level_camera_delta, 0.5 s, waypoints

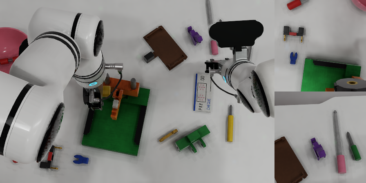R 190 981 378, -4 88 47, 100 1 7, 30. L -76 863 273, 3 100 8, 2 -8 100, 44. Camera 1035, 0 95 30, 100 0 0

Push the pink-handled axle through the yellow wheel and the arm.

R500500500500500500499 L529487478494491502456
